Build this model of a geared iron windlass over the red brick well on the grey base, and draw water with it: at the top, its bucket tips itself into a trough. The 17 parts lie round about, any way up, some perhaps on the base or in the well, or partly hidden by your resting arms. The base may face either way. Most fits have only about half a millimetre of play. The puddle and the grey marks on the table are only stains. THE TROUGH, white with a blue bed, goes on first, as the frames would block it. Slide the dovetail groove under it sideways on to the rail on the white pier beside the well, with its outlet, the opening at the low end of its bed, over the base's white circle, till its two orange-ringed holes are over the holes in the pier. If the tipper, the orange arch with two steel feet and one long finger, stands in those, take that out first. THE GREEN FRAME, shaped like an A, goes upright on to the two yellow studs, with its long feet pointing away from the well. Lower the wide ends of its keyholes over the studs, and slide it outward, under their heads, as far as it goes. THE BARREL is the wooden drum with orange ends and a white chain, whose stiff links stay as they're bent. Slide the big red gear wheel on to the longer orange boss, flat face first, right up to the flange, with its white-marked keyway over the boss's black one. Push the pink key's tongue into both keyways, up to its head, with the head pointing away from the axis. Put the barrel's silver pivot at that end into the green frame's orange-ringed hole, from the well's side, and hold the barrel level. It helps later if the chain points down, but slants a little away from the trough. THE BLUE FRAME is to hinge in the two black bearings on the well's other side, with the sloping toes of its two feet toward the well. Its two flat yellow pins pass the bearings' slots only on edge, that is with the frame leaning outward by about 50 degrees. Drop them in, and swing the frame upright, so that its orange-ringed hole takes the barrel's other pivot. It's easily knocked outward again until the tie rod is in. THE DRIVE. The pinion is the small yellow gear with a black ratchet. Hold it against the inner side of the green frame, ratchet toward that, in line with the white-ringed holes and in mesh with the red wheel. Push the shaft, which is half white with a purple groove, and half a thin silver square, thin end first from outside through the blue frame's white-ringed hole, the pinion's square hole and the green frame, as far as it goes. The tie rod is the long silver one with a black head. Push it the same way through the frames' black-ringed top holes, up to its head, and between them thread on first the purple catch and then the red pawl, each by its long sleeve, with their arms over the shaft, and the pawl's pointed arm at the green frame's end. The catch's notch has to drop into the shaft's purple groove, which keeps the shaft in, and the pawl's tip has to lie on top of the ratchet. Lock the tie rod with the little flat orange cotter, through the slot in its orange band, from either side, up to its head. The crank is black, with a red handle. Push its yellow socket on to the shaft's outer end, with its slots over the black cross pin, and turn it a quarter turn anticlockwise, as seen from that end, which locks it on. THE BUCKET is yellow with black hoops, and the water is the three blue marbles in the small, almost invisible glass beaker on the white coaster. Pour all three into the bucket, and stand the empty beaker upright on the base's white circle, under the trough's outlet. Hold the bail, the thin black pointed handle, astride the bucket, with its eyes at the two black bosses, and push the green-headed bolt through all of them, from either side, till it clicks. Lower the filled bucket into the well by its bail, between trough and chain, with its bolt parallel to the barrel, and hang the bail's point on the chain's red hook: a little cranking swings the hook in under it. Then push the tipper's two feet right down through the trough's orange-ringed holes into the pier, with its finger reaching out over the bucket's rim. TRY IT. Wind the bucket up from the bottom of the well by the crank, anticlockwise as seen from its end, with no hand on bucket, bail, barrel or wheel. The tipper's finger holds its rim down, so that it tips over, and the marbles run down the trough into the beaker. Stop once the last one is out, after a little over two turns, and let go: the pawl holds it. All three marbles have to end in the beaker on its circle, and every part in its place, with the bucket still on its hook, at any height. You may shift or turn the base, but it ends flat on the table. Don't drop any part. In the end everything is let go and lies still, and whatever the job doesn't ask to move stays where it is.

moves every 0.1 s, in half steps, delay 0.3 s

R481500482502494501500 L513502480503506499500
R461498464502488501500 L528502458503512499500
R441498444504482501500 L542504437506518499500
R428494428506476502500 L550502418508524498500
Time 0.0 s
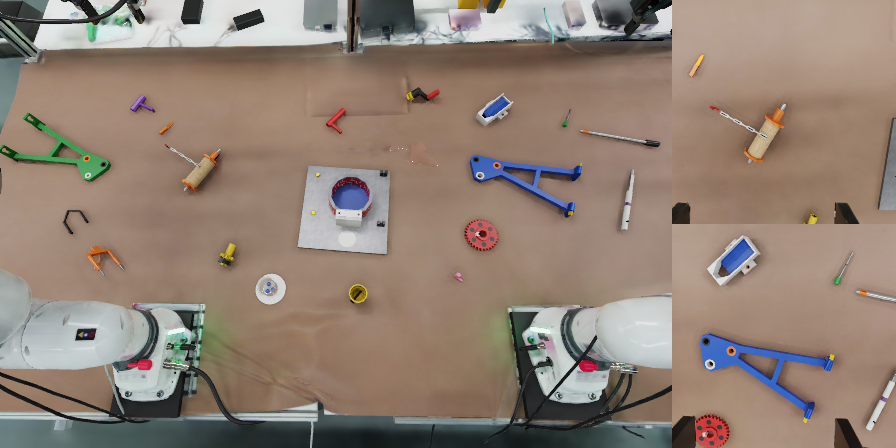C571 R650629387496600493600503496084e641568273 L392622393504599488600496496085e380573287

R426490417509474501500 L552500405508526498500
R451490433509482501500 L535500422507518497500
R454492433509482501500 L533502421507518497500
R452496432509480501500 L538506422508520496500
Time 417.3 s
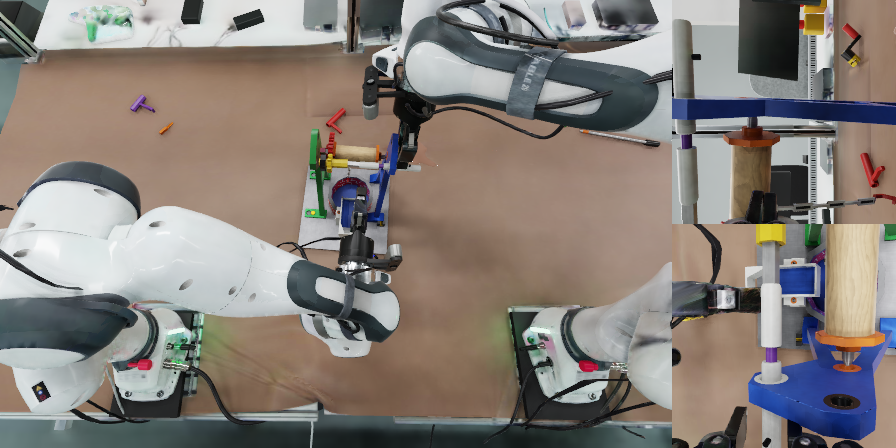C571 R532659337498595470509530595027e616571273 L511679331510500600500600500000e429585268

R494500501 L516502508514504497500
R494500501 L516502508514506497500
R494500501 L516504508514506497500
R494500501 L516502506513506499500
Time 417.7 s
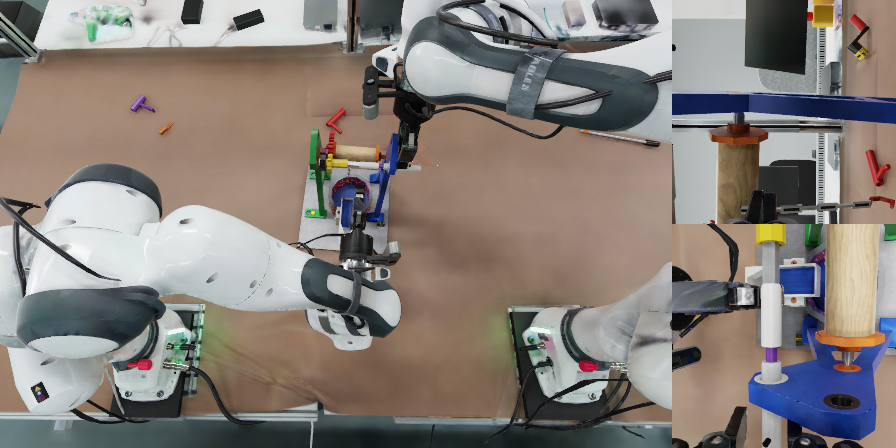C571 R532659337498595470509530595027e616571273 L510681334507496600501600504000e433589270

R494500501 L516498501510506499500
R494500501 L519494496510508499500
R494500501 L519490493508508498500
R494500501 L519488493508508498500
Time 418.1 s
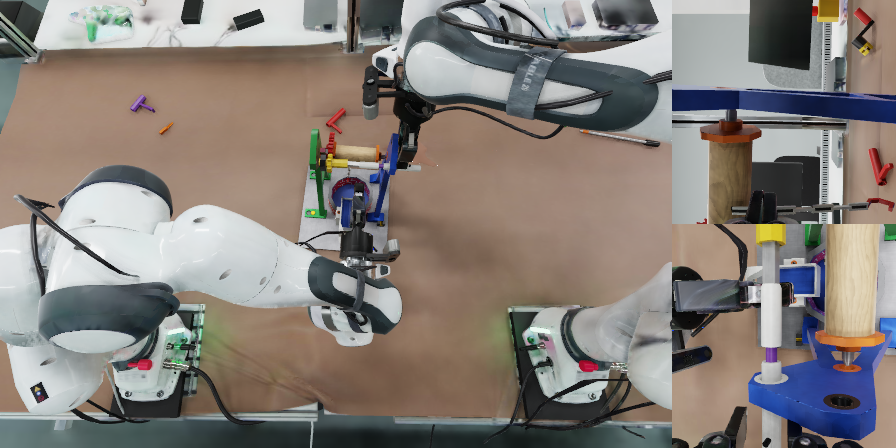C571 R532659337498595470509530595027e616571273 L510683336505494600501600506000e435592271

R494500501 L516488494508508498500
R494500501 L515490496509508501500
R494500501 L515490496509508501500
R494500501 L515490496509508501500
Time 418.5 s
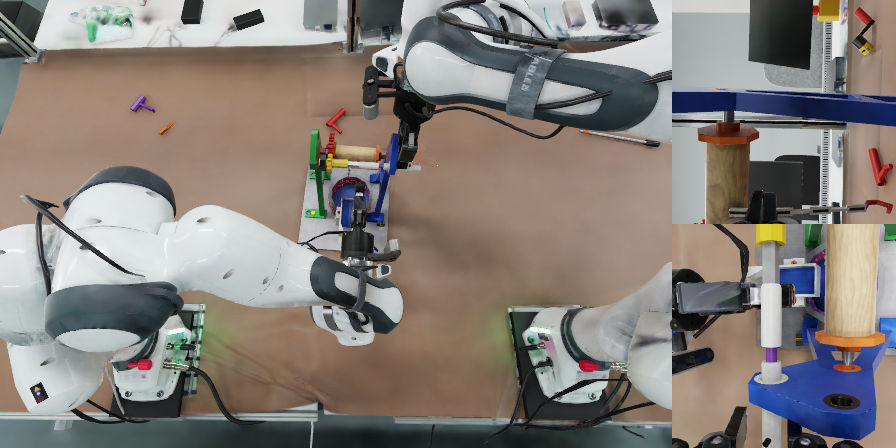C571 R532659337498595470509530595027e616571273 L510684336505493600502600507000e436593271

R494500501 L516490494509508501500
R494500501 L516490494509510501500
R494500501 L516490494507510500500
R494500501 L516492494507510500500
R494500501 L515492496507508500500
R494500501 L515492496507508500500
R494500501 L515492496507508500500
R494500501 L515492496507508500500
R494500501 L515492496507508500500
R494500501 L513492494507508500500
R494500501 L508494496504506501500
R494500501 L502498497
R494500501
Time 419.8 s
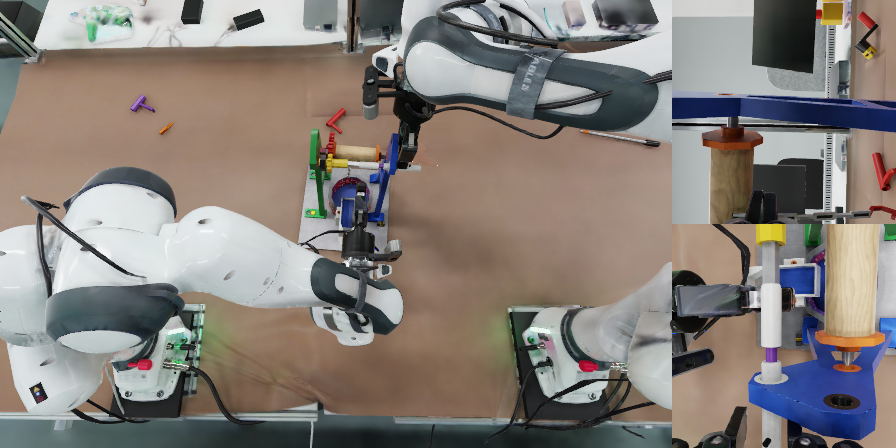C571 R532659337498595470509530595027e616571273 L511683336507492599502600508000e436593271

R494500501
R494500501
R494500501 L499498512
R494500501 L501498524
R494500501 L500498536
R494500501 L503502543
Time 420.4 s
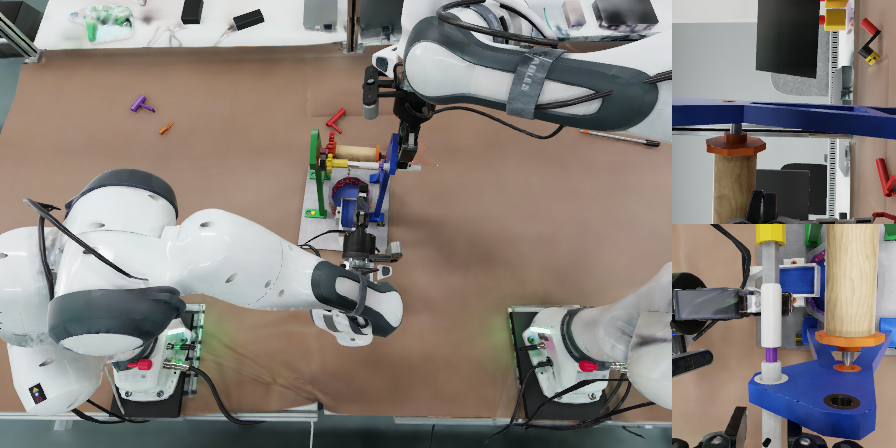C571 R532659337498595470509530595027e616571273 L512683336508490599502600510000e436593271

R494500501 L505504547
R494500501 L505506549496500499500
R493500500 L507508550
R494500501 L507508548
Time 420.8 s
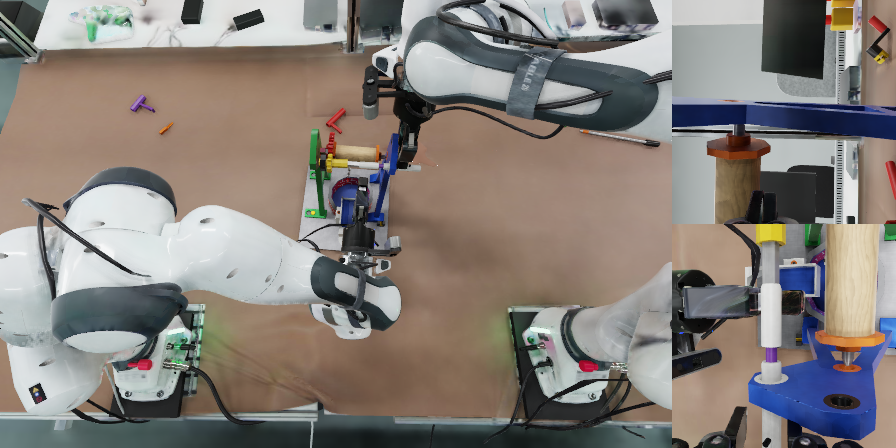C571 R532659337497595470509530595027e616571273 L512682340509488599502599512000e436593271

R494500501 L508510534
R494500501 L508510527
R494500501 L509508523
R493500500 L509508523
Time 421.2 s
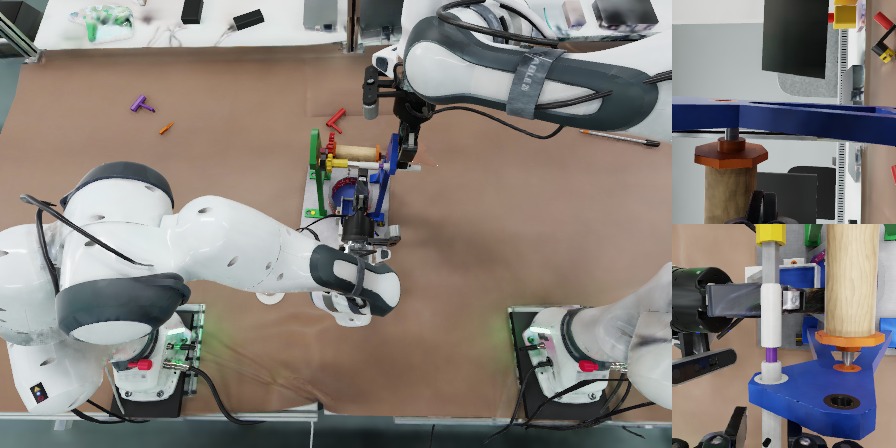C571 R532659337497595470509530595027e616571273 L512681346509487599502599512000e436594273

R493500500 L507506526
R494500501 L506506523
R494500501 L507506519
R494500501 L507504514
